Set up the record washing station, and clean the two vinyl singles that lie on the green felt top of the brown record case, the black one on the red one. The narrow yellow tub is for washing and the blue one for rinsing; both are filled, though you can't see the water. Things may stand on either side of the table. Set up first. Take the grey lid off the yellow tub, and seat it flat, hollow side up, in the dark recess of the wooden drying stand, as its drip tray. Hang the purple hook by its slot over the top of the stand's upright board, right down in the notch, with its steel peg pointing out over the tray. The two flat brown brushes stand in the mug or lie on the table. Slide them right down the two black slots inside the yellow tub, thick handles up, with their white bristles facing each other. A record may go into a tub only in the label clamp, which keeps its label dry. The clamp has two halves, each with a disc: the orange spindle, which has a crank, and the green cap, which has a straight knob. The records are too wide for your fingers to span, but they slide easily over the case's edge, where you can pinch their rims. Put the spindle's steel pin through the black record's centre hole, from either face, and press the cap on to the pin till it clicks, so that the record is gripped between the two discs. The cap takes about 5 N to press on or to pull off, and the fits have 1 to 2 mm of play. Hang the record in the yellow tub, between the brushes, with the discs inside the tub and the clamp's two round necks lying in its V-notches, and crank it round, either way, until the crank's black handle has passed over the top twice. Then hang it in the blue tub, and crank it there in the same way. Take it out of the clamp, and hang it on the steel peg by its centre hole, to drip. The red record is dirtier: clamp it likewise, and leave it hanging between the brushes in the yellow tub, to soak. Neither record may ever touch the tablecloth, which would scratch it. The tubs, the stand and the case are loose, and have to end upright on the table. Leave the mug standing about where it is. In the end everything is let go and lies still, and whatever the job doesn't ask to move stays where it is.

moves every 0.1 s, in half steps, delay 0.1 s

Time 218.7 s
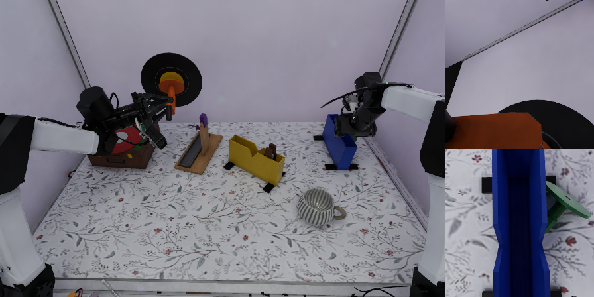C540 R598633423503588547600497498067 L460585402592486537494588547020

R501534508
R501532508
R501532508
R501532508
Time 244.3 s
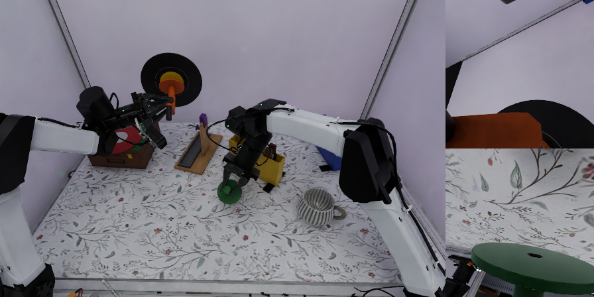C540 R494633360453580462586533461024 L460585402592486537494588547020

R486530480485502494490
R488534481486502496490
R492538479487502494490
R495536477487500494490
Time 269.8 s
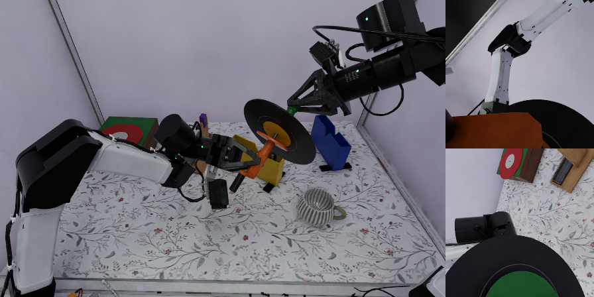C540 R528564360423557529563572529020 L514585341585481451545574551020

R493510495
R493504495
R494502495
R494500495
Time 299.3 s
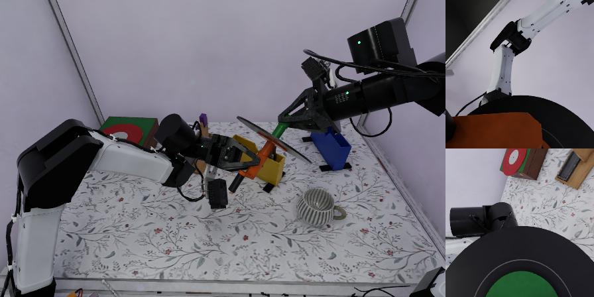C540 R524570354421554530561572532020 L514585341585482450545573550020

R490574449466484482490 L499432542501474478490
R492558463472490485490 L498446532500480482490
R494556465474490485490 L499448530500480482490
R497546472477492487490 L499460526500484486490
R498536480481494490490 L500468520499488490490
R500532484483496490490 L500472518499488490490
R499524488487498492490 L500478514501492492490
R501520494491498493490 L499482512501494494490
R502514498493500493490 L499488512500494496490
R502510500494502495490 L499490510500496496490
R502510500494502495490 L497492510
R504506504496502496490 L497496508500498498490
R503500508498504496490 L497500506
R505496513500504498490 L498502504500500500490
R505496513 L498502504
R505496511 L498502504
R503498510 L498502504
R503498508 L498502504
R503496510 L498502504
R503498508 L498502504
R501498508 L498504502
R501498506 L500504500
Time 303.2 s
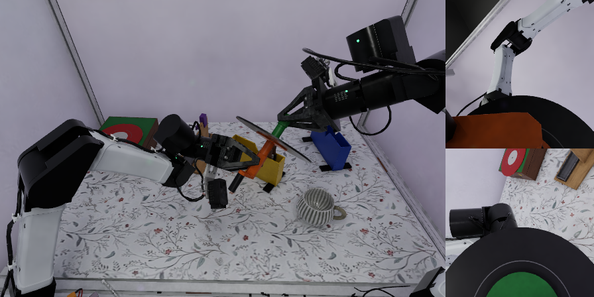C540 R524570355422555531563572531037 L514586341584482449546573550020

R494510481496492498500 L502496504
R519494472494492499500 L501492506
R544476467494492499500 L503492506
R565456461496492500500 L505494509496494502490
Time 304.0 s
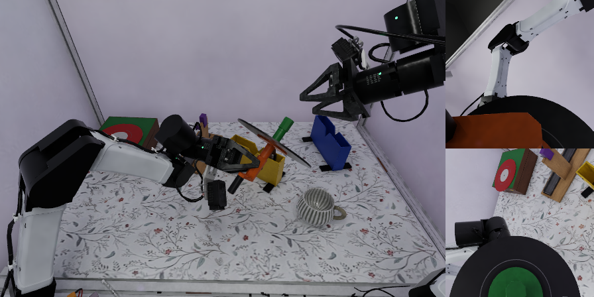C540 R537561357426554539566569529055 L514587341585483450544576548020

R508494447527468475500 L479494562453472527490
R494498445540462466500 L476486556451472527490
R490494445553460458500 L474474547453474525490
R481496441562456455500 L475474543455474525490
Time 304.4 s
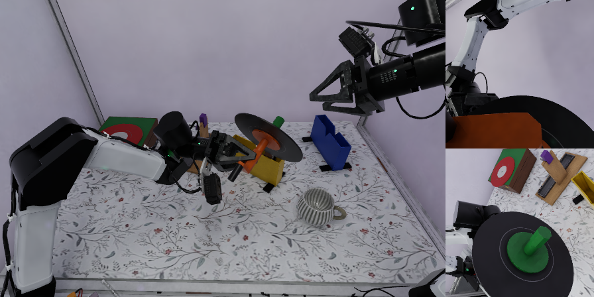C540 R539559354428557540570557543055 L513590351592486464527589535020

R480500445566456453500 L475480543455474525490
R483502454566460451500 L475486541455476525490
R484506460566462451500 L473490539457478525490
R480512465566462449500 L474490533459480524490
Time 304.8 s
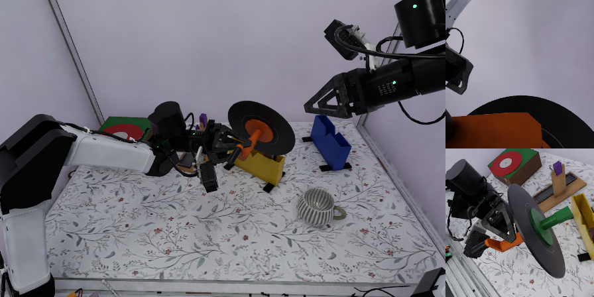C540 R535558347432558545568526569055 L510588358597492478513597519020

R479514471566464449500 L475486527463482520490
R474516477566464449495 L478474520472486513490
R472514481566464451495 L479466512481490508490
R467514486566466451495 L483460504490494503490
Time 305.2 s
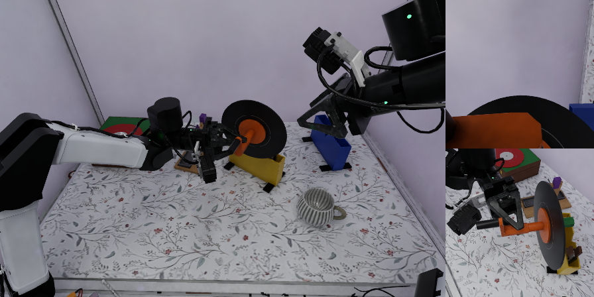C540 R531560343438559552556488582052 L508591364599500489500600501020

R465514488566466451500 L486454496
R461516491566466451500 L489448491503502494490
R458518493564466451500 L489442487507504493490
R454522497564468449500 L489440487509504491490
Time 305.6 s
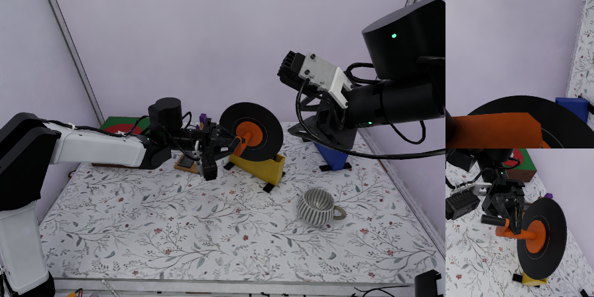C540 R527562342442555560538453580050 L508594366600504493495600494020

R450524500562468449500 L489438487511504491490
R443530504562470447500 L491440487511504489490
R439534505563470445500 L493454489509504491490
R437536503562470447500 L497478492505504494490
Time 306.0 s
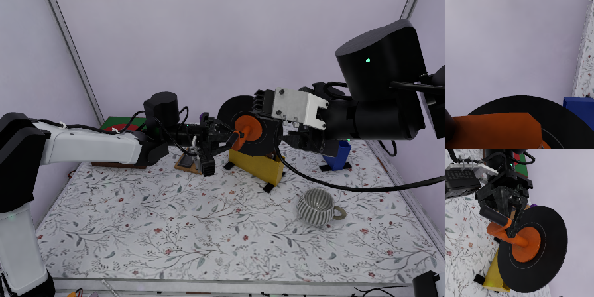C540 R521565343445549567514426566050 L507587365600502493498600497020

R437534503560470447500
R441532501556472450495 L502510500
R444528500552472454495 L504510502
R450528496545474459500 L504512504
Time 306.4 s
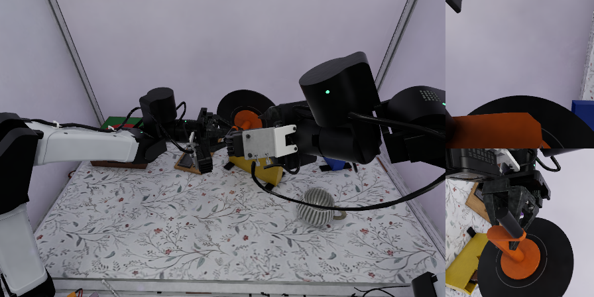C540 R513570345448543574488411543047 L506584364600500491500600499020

R455526493540476464500 L504512504
R461526490532480469500 L504514504
R465526488525482473500 L504516504
R474522485516486480500 L504516504
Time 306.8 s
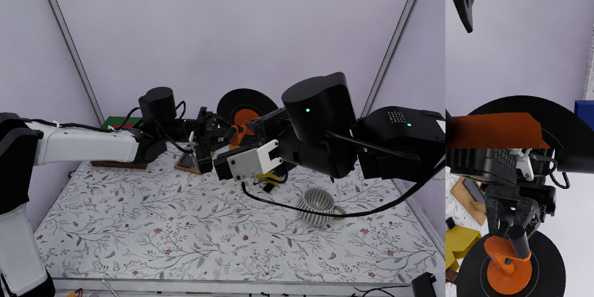C540 R509572347449537577471408525045 L506584364600499491501600500020

R480520484510488485500 L502516504
R484520482505490491500 L502516504
R486520480503490492500 L502510502
R486522480501490492500 L500506500
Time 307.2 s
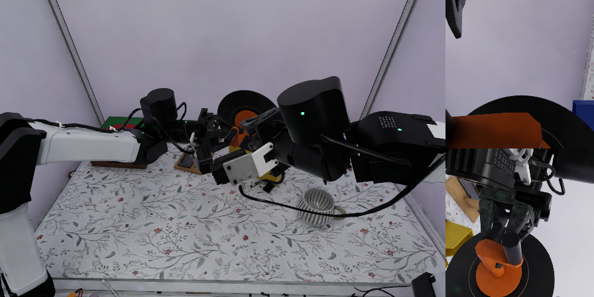C540 R508572348449535578467408519045 L506585364600499491501600499020

R486522478499492492500
R490518483499492494500
R493514489498494496500
R496512496
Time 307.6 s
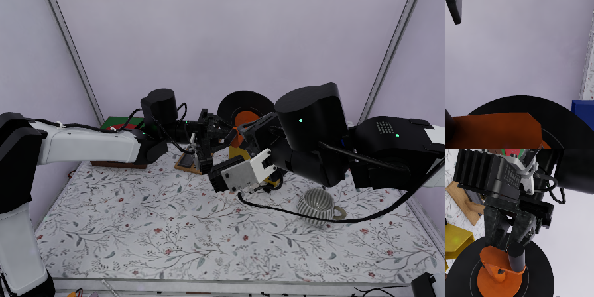C540 R506574346447536577464408518045 L506585364600500491500600499020

R498506498
hold
hold
R490506515500502500500
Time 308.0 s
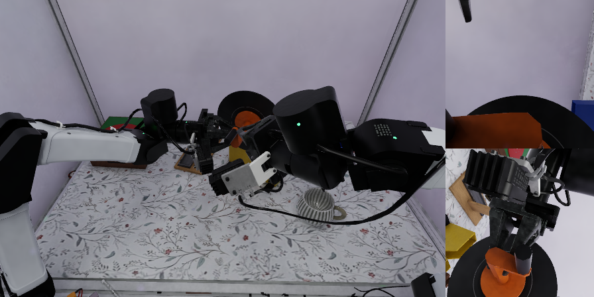C540 R506575345447536577463409518045 L506585364600500491500600499020

R482508530
R484508530
R480504534500504500500
R486490537502506504500
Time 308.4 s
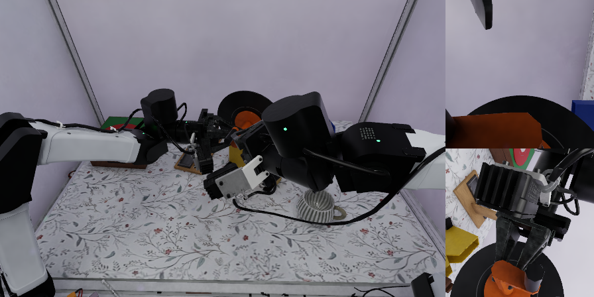C540 R503579347448539576460410518045 L506585364600500491500600499020

R486482533501506506500
R488480533503504506500
R490478531503504508500
R493478529503504508500
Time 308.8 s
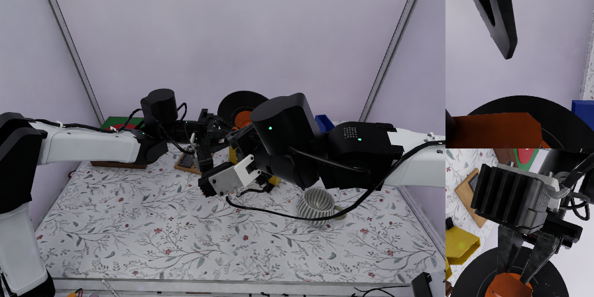C540 R501581350450540576458411519045 L506585364600500491500600499020

R493476527503504508500
R491476525503502508500
R491478525503502508500
R491478527503502508500
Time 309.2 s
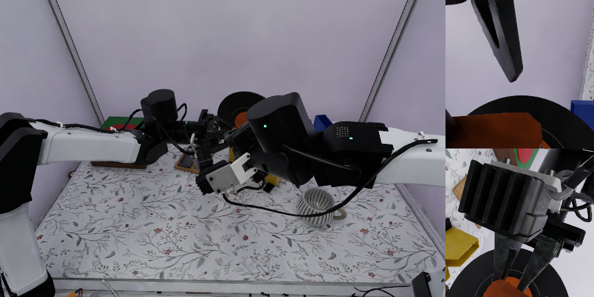C540 R500582352450540577458411519045 L506586364600500491500600499020

R493478525503504508500
R496474522503504508500
R500472518503504508500
R502470516503502508500
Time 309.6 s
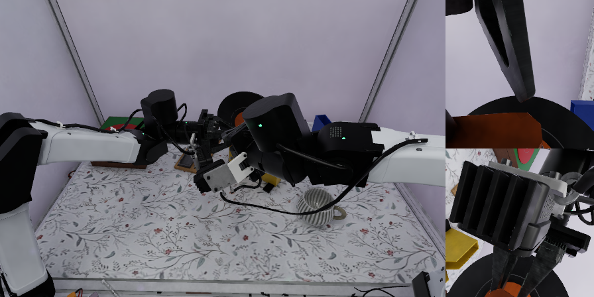C540 R499583353450540577458411519045 L506586364600500491500600499020

R502470514503502508500
R502472514503504508500
R503474512503504508500
R501482508501502506500
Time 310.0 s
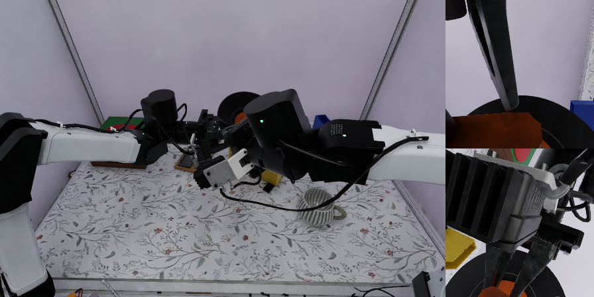C540 R499581355449538577460410519045 L506586364600500491500600499020

R502492504
hold
hold
hold
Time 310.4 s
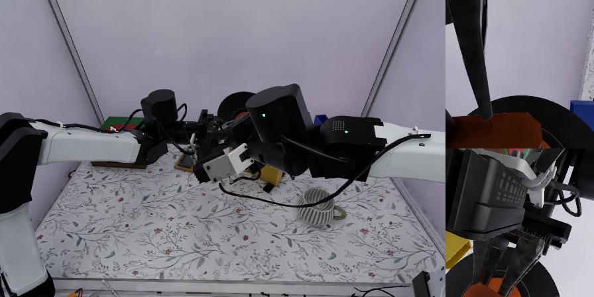C540 R499579356449537578462409518045 L506586364600500491500600499020

hold
R500502498500500500482
R502504498500500500482
R502504498500500500477
R502504498500500500488
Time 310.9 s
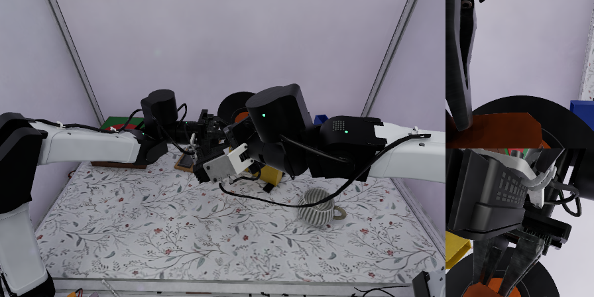C540 R499579356449537578462409518027 L506586364600500491500600499020

R502504498500500500492
hold
hold
hold
R500500498500500500482
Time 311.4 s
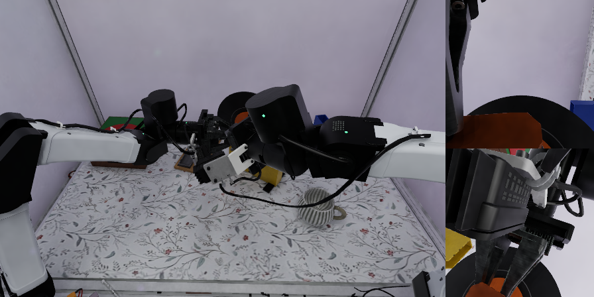C540 R499580355449537578462410518017 L506586364600500491500600498020

R500500498500500500482
R502498498500500500486
R502498500500500500486
R502498500500500500486
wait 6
L500500500500500500531
L500500500500500500531
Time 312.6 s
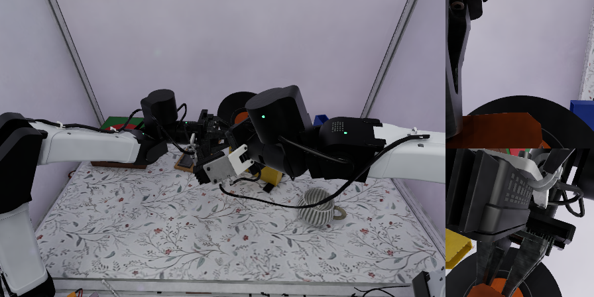C540 R499580355449537578462410518014 L506586364600500491500600498020

L500500500500500500528
hold
R504498500
R504498502
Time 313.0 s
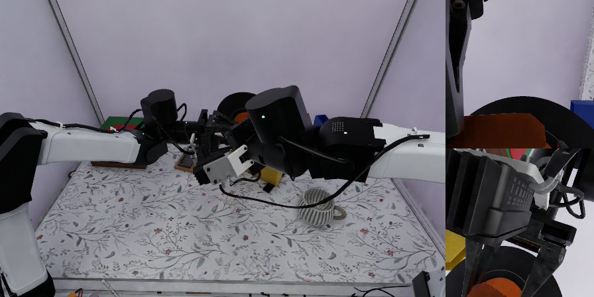C540 R499580355449538577461410519014 L506586364600500491500600499049

R504496502
R502496500 L500500498
R502498500 L500498496500502500500
L480500500
R504496502 L460500501
R502496500 L443502502
L433504502
R529498531500512500490 L436504499500506502500
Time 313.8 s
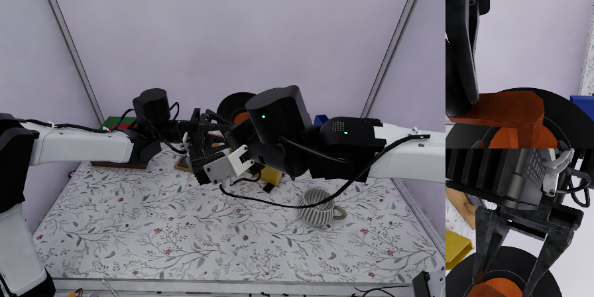C540 R499580355449538577461410519014 L501585365600500493500600499049

R555500563498524500490 L438508497500508502500
R578502589498534498490 L438512499498506504500
R591502601498540498490 L438516499498504504500
R593502599498540496490 L458516497498504504500
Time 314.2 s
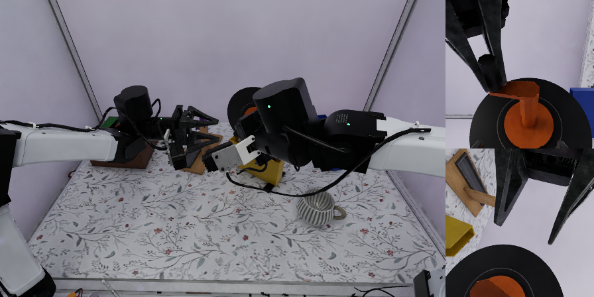C540 R506580364457538582463410523014 L491584367600499493501600500049

R591498599498540498490 L479514494498506502500
R591496603498542498490 L496522500489502505500
R590492607500542498490 L501532506483498508500
R584496608500542498490 L518532504466486516500
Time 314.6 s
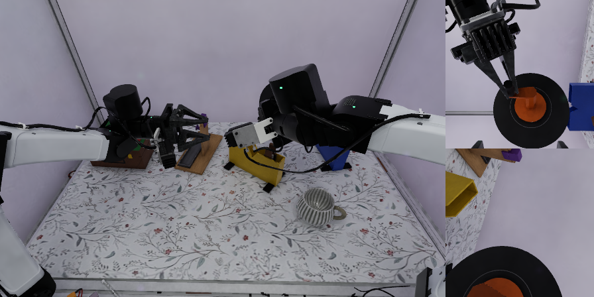C540 R522580379475540588468411531014 L486583368600499494501600501049

R579510606496540496490 L534530500449476522500
R575520603495538493490 L545528495437466527500
R573520599494538495490 L549522492432460530500
R572518595496536496490 L539524496432454532500
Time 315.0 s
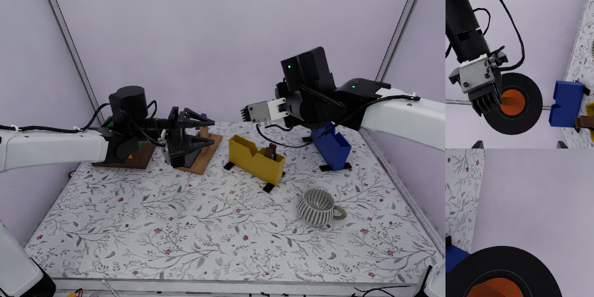C540 R536580395494540591474411538014 L491585366600506502494599485049

R572518593496536496490 L528526503432450534500
R575520597496538496490 L514528500435446537500
R581524602496540496490 L503532492439444539500
R577530597495538493490 L488532483445442542500
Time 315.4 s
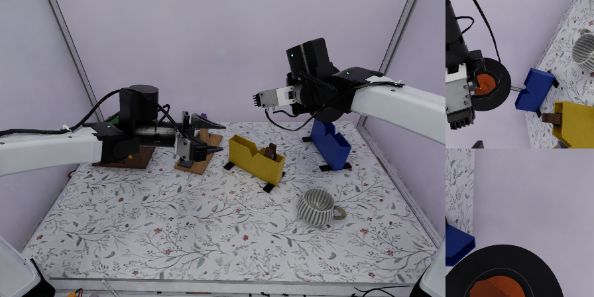C540 R547581409510541591481412542014 L496587363595523518486590458049

R576536589495536493490 L475532475449442544500
R562540572495532493490 L457532471455440545505
R553540560496528496490 L443530467461438546505
R541536549496522496490 L426528461468438547500
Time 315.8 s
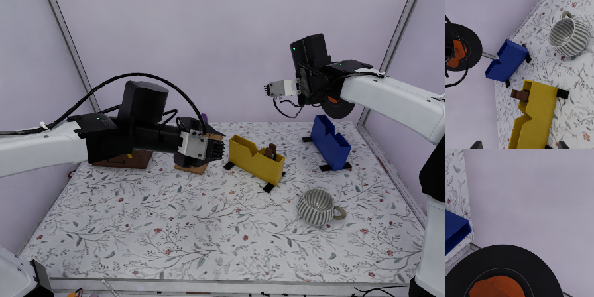C540 R558584421525542587487412546014 L494589358583545533483576438052

R535532542496520496490 L414520460474438547500
R528530535496516496490 L404510461483442544500
R525530529496514496490 L395502464489444543500
R520548522493512495490 L391496467497446542500
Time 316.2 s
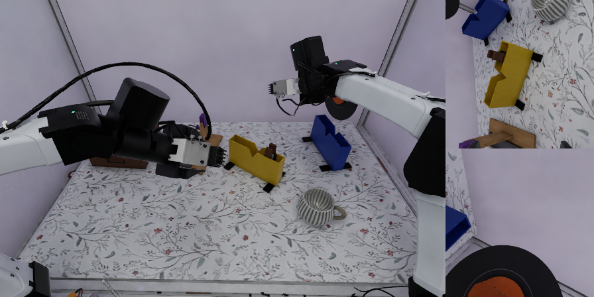C540 R563588427532543585490413548014 L485590350562564546485567427053

R518562520491512495490 L389490471501450540500
R512572517487510494490 L390482475506454537500
R511580513485508492490 L392478478510458533500
R509566509487508492490 L399476482513462530500
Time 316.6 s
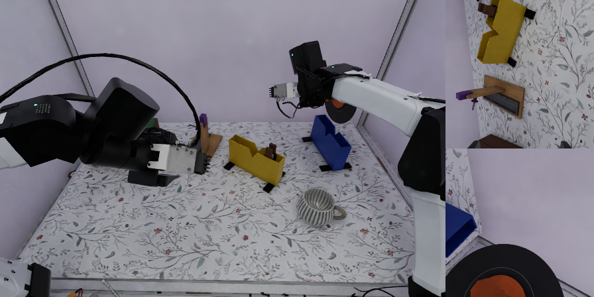C540 R564593429534545583491414551014 L471587344541571556487566426053

R509552507491506493490 L409476484513468526500
R509542505493506495490 L427476490512472521500
R509538505493506493490 L440478493510476517500
R509534505494506495490 L462484498507482513500
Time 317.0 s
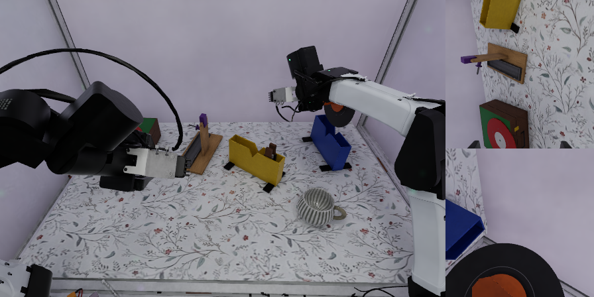C540 R564596429534547581491415553014 L460584341527571565489569429054

R509532505494506495490 L476490501505488509500
R507530505494504495490 L488492503503490506500
R506524505494504495490 L494492503502494502500
R504514500 L498492502502494502500
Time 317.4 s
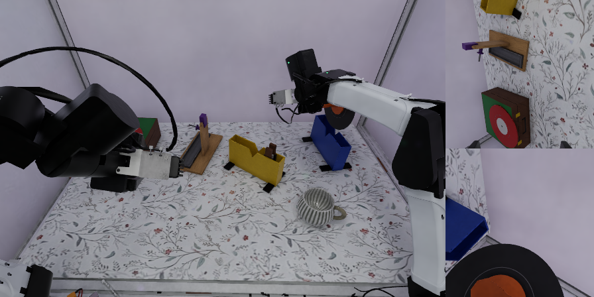C540 R565599430536548580491416554014 L456583340521571567489570429054

L500492504
R502492498 L500494504
R500488498
R500490498 L504508502
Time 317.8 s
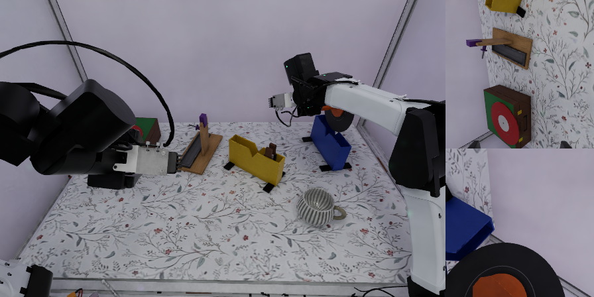C540 R565601430538549579490418556014 L456581341521570568492571430054

R500488500 L504508500
R498488500 L504504500
R498488500
R498488500
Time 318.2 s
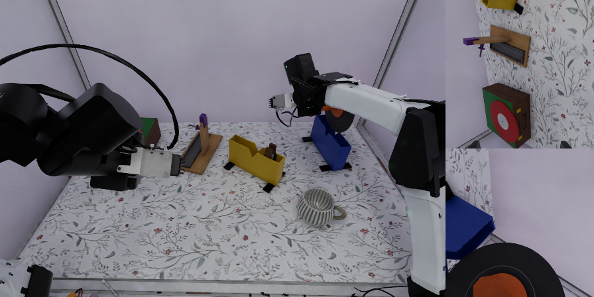C540 R566602429538549578490418556014 L456582341519571568490570430054

R498488502
R498488502
R498490500
R498494500
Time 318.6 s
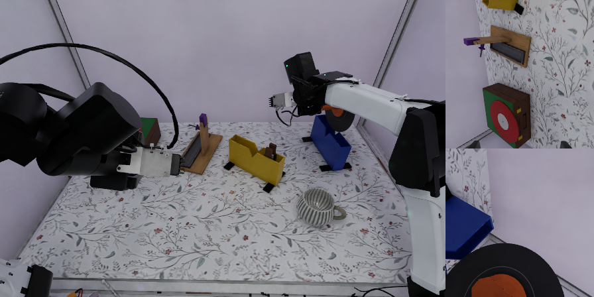C540 R565601430538549579490417556014 L456582341519571568490570430054

hold
hold
hold
hold
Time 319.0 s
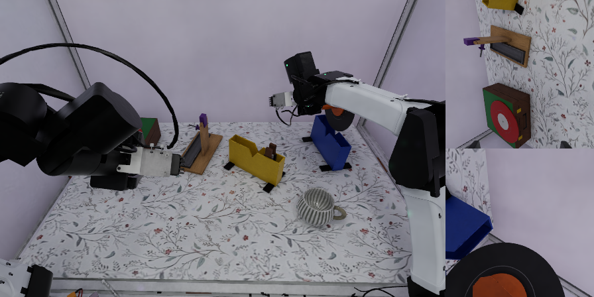C540 R565600430538549579490417556014 L456582341519571568490570430054

hold
hold
hold
hold
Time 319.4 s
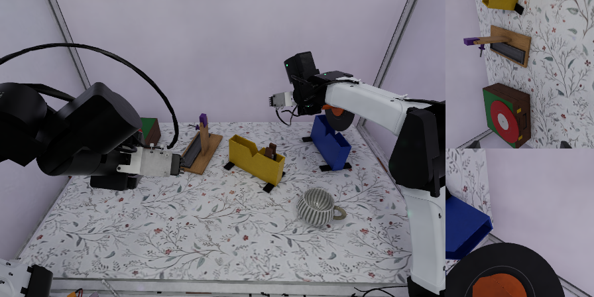C540 R565600430538549579490417556014 L456582341519571568490570430054

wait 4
R504508498498500500490
R508518499496502498490
R506538499492502497490
R506556499488502497490
R506578499484502496490
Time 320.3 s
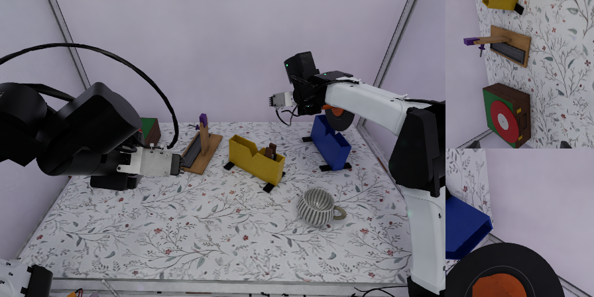C540 R565601430538549579490417556014 L456582341519571568490570430054

R506596499480502496490
R506610501476502495490
R504620504474500495490
R502610502476500495490
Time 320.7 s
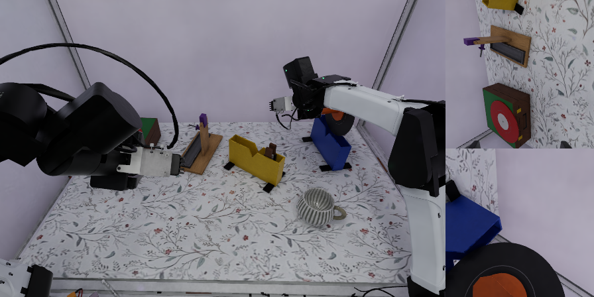C540 R566607429539551576491420559014 L456582341519571568490570430054

R500610500476498495490
R498600498478498498490
R498596498480498498490
R498588500482498500490
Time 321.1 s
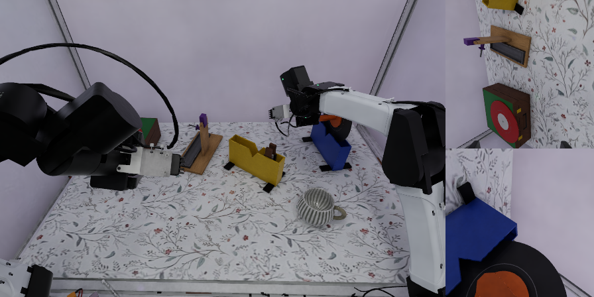C540 R567613429541554574490423562014 L456582341519571568490570430054

R498588498482498498490
R498582500482498500490
R498582500482498500490
R498578500484498500490
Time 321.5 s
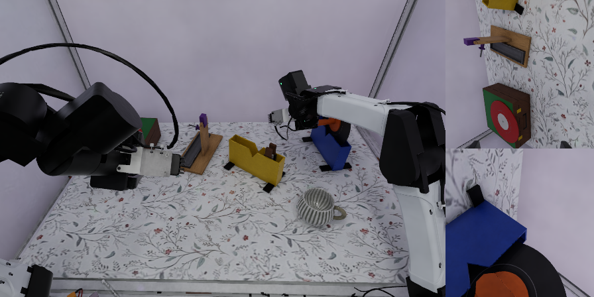C540 R567617429541556572489424565014 L456582341519571568490570430054

R498578498484498498490
R498576498484498498490
R498576498484498498490
R498574498484498498490
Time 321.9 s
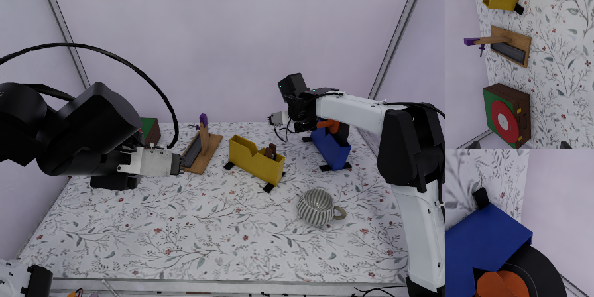C540 R567619430541557571489426566014 L456582341519571568490570430054

R498570498484498500490
R498562498486498500490
R498560498486498500490
R500558496486498498490
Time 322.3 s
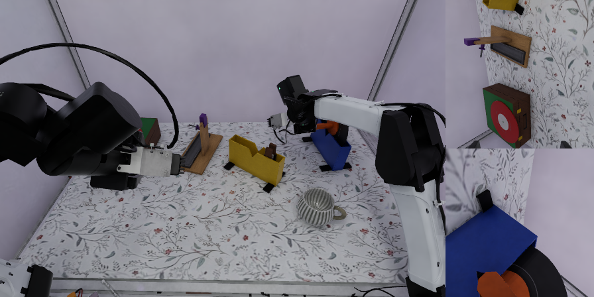C540 R566621430541558571489426567014 L456582341519571568490570430054

R500558496486498498490
R500554496488498499490
R500540496490498499490
R500520496
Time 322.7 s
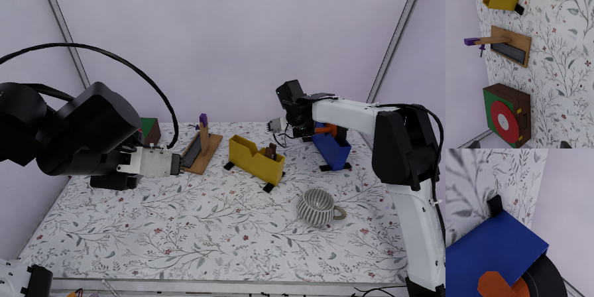C540 R566628429541561568488430571014 L456582341519571568490570430054

hold
hold
hold
hold
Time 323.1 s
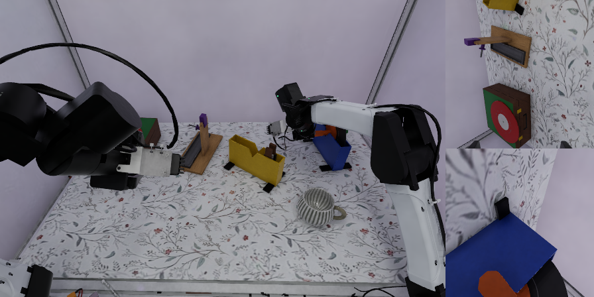C540 R567628429541562567488430571014 L456582341519571568490570430054

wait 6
R497498506502500500490
R496496516504498502490
R495500528
R493504542506498503490
R492514549
R491526545
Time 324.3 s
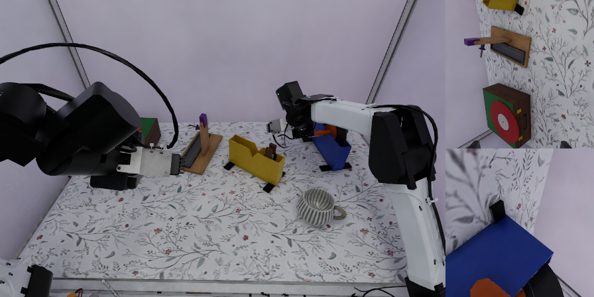C540 R566629432540561568489429570014 L456582341519571568490570430054

R492534537500498498490
R492540531
R493546523496500498490
R494550517494500499490
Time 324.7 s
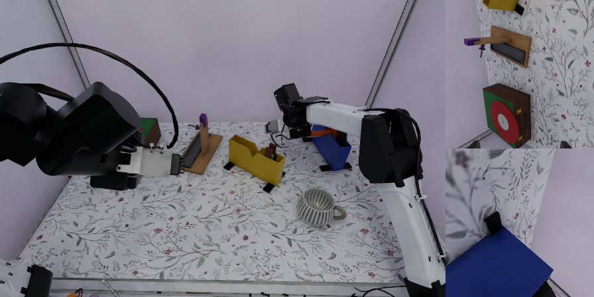C540 R566633437540561568489429570014 L456582341519571568490570430054

R495552507492500499490
R496552498492500499490
R495546487490498499490
R493550477488498499490
